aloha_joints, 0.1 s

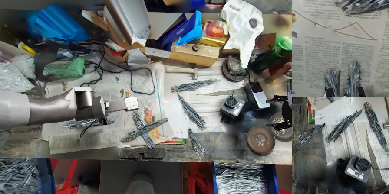R joints 1 98 -19 -89 37 -7 74, 323 -411 260, 1 49 -87, 99 -10 -4, 70. L joints -91 29 135 -103 -80 46 1, 324 153 55, 0 0 -100, -97 -24 0, 36. Camera 219 -18 932, 21 1 -98, 3 -100 0
[-1.589, 0.508, 2.363, -1.795, -1.391, 0.809, 0.025, 0.51, 0.014, 1.709, -0.327, -1.562, 0.648, -0.125, 1.300, 1.00]

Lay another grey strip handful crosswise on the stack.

[-1.587, 0.595, 2.359, -1.798, -1.220, 0.811, -0.096, 0.51, 0.014, 1.709, -0.327, -1.562, 0.648, -0.125, 1.300, 1.00]
